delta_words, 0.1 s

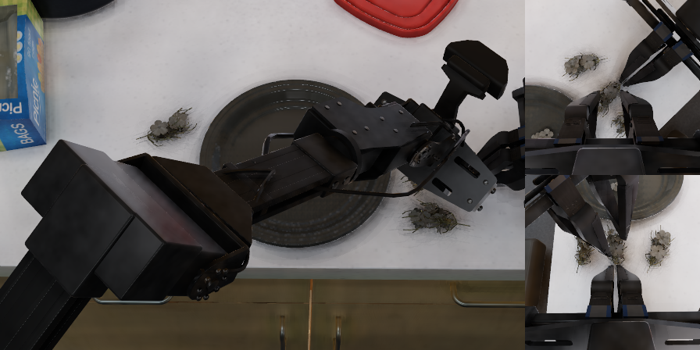R 204 834 449, -74 67 4, 6 1 100, 3. L 169 811 451, 35 87 34, 69 0 -72, 29. Camera 852, -3 88 48, 100 4 0

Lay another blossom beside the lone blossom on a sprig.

R right 0 tipaway 0 close 3 L right 4 up 22 away 7 tipaway 1 tipright 1 close 1
